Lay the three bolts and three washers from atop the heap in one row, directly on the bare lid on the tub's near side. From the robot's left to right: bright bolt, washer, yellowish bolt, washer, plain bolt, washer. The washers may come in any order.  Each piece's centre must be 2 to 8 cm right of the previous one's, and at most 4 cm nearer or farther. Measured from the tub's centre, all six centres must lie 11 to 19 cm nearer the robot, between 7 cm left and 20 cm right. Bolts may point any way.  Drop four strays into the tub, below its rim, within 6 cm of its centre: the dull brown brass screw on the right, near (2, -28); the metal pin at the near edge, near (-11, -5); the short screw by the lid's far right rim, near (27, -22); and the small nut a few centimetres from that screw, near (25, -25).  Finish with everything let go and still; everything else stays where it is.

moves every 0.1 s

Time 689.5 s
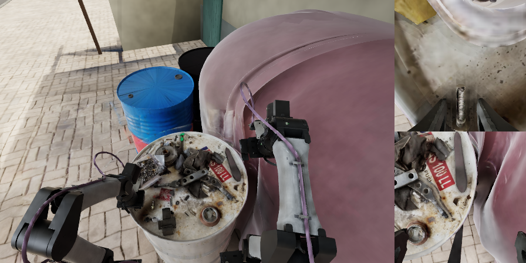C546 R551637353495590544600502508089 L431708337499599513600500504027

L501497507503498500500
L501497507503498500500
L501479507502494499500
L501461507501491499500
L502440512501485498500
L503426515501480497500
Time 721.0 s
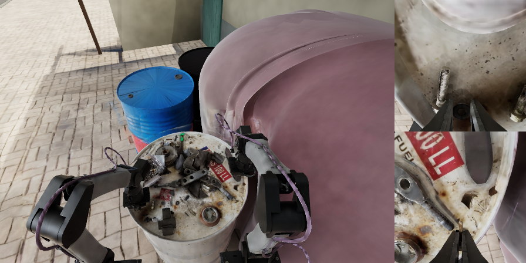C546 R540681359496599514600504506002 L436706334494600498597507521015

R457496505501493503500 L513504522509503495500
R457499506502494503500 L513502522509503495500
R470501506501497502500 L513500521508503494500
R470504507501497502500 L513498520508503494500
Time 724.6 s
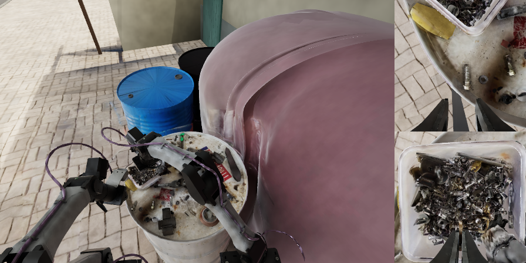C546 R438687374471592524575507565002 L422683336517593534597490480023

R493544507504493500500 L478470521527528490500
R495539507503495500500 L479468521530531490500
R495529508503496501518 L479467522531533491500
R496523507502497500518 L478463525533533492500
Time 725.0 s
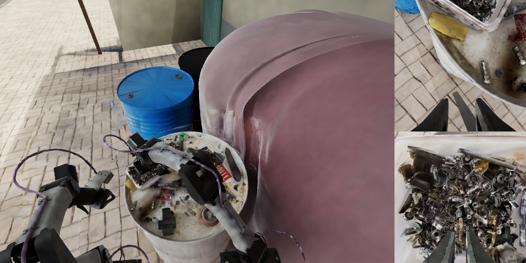C546 R437693374469592526573505568014 L411682336532585541591483463023

R498521505501498500511 L473459528535531493500
R500520504 L470458527534529495500
R501520503 L481463523530523497500
R502506502499499497500 L494468520525517499500
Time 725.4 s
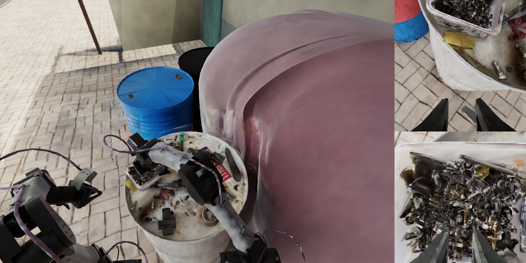C546 R436693375468591527572505569019 L400678339546576546581485444023

R503491502498499496500 L504472516520511500500
R503486502498499496500 L503475517517507500500
R508481495497499496500 L500476518516504500500
R518485486495499493500 L498476519516503500500
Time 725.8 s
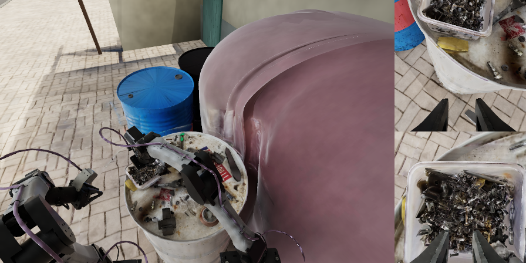C546 R436685375468591527572505569019 L402677338549574546578486439023

R523485481494499492500 L498477519515503500500
R527482476495499494500 L498477518515503500500
R529479472498500497500 L497477518514502500500
R533484468498500498500 L497478519514502500500
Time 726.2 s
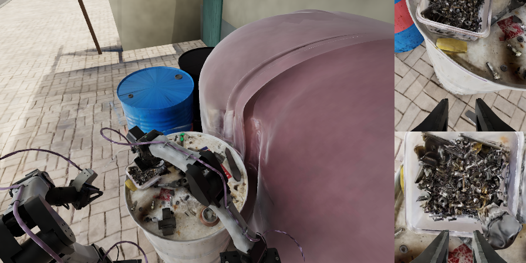C546 R445681367475594521573504569019 L402677338550573546577486438023

R533494467498500497500 L497478519514502501500
R529501471498500498500 L496478519514502501500
R528505472498501498500 L496478519514501501500
R528504472499501499500 L496478519514501501500
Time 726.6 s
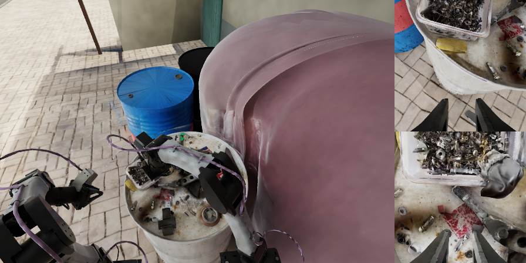C546 R457680356479596517573504569019 L402677338550573546577486438023

R527501472499501499500 L496478519514501501500
R527500473 L496478519514501501500
R527501473500501499500 L496478519514501501500
R529503472499501498500 L496479518513501501500
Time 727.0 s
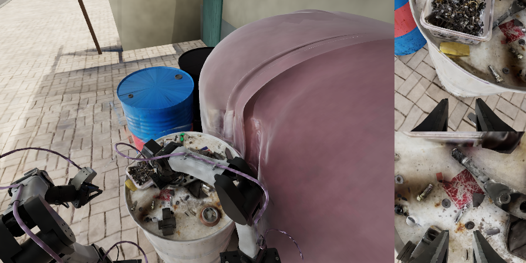C546 R466679346481597515573504568019 L402674340550572549577489437023

R529504472499501498500 L498484514511501500500
R530506471498502497500 L500489509508501500500
R532509470498502497500 L501493505506501500500
R531510471498502497500 L501493504505501500500
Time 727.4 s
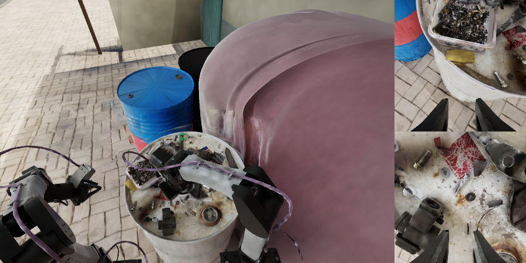C546 R476680336483598513574504568019 L401673342550570552577492437023

R528522475498501496500 L501494504504501500500
R522532481498501496500 L501495504504501500500
R517539486498501496500 L501495503504501500500
R510529493499501497500 L501495504504501500500
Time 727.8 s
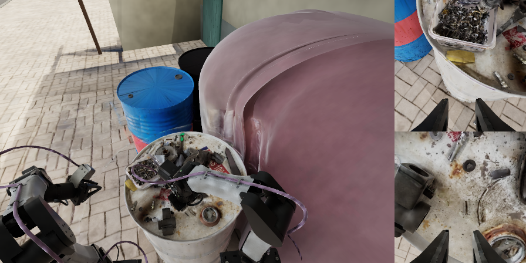C546 R484688329488599508574503567019 L401672342549569552577493437023

R503524500 L501495503504501500500
R498522504 L501495503504501499500
R500527503500501499500 L501495503504501499500
R502528501 L501495503504501499500
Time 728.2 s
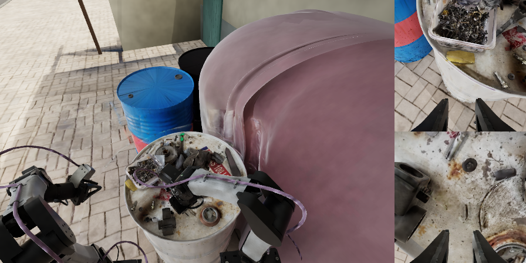C546 R484692329487599509574504567019 L401672342550569552577493436023

R502526501 L501495503503501500500
R503523500 L501495503503501499500
R503521501 L501495503503501499500
R503521500 L501495503503501500500
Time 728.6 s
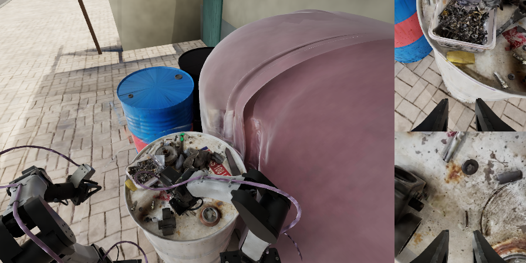C546 R483696329487599509574504567019 L401672342550569553577493436023

R503521500499501497500 L501495503503501499500
R504521499498501497500 L501495503503500499500
R505518499499501497500 L501495503503500499500
R505515498499500497500 L501496503503501499500
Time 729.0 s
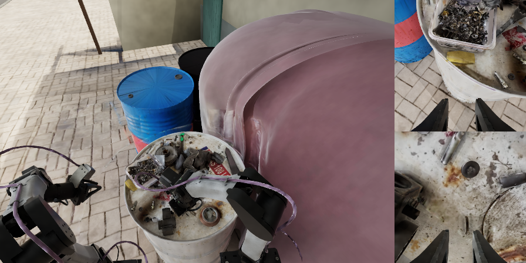C546 R483698329487599509575504566019 L401672342550569553577494436023

R506513498499500497500 L501496503503500499500
R505512498499500497500 L501495503503500499500
R506512498499500497500 L501496503
R506512498499500497500 L501496503
R506512498499500497500 L501496503
R506512498499500497500 L501495503503500499500
R506512498499500497500 L501496503
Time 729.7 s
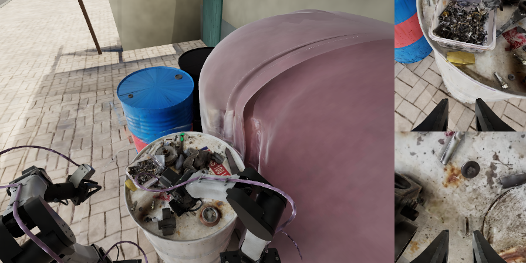C546 R483699329487599509575503566019 L401672342550569553577494436023

R506510498499500497500 L501496502
R504506499 L500496502
R501502501 L500497502
L501497502
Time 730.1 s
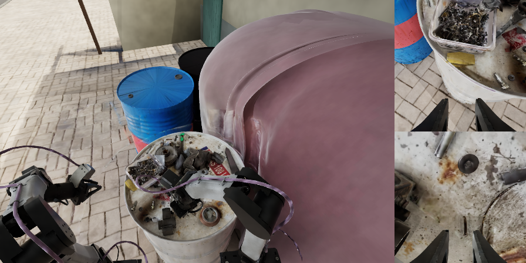C546 R484701329489599508575502566019 L401672342550568553577494436023

L501497502
L501497502
L500497502
L500497502
L500497502
L501497502
L501497502
L500497502
L500497501
L500497501
L500498501
L501498501
R500503500500498499500 L501498501
R500506500499496498500 L501498501
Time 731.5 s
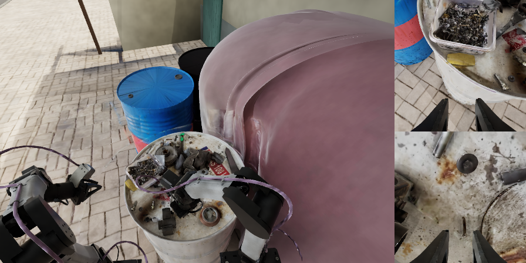C546 R484702329490599508575502566019 L401672342550568553577494436023

R500508500499494498500 L500498501
R500508500500493498500 L500498501
R499506501500493499500 L500498501
R500507500500494498500 L500498501
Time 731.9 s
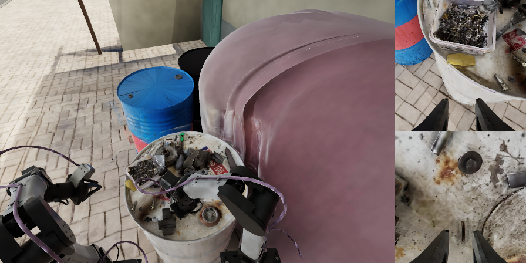C546 R485705329492599507571501570019 L401672342550568554576494436023

R501508499499496498500 L500498501
R501506499499497498500
R502506498498498498500
R502506498498498498500
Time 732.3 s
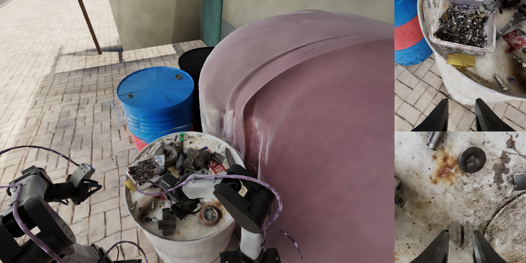C546 R485707328495600505570500571019 L401671343550568554576494436023

R502505498
R502505498498499498500
R502506498
R502506498498499498500
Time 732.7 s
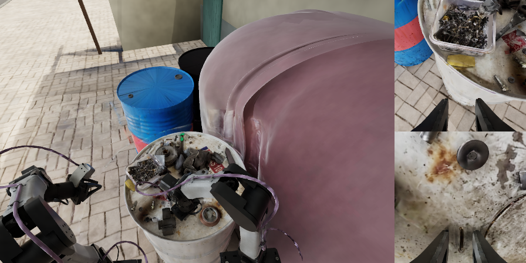C546 R486709328496600504570500572019 L401671343551567554576494436023

R500500500500500500500
hold
R500499500
R500498500
R501497500
R501496500
R501495500
R501494499
R501494500
R500495500500500500495
R500495500500500500495
R500494500500500500494
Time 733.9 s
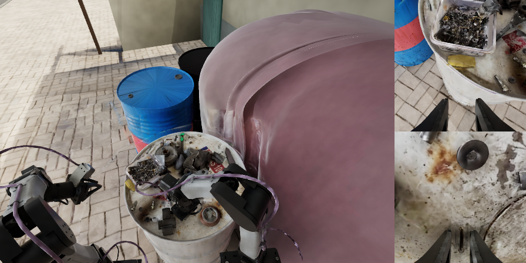C546 R486709328496600504570500572014 L401671343550567554576494436023

R500494500500500500494
R500495500500500500495
R500495500500500500495
R500494500500500500495
